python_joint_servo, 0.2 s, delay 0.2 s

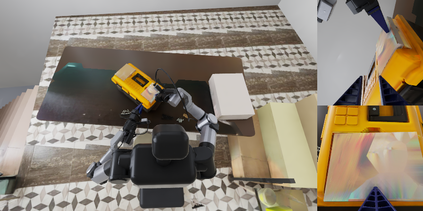R joints -65 -33 39 -89 -56 65 -84, 531 24 229, 47 53 -70, 75 -66 0, 0. L joints 7 42 -20 -133 -22 18 112, 424 134 268, 89 -46 -7, -18 -21 -96, 26. Camera -43 35 1336, 40 -2 -92, -3 -100 1
right.servo_j([-1.133, -0.585, 0.674, -1.554, -0.981, 1.141, -1.465])
right.gripper.move(0.000)
left.servo_j([0.128, 0.736, -0.356, -2.326, -0.384, 0.308, 1.960])
left.gripper.move(0.026)

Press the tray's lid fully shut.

right.servo_j([-1.143, -0.592, 0.666, -1.569, -0.987, 1.158, -1.456])
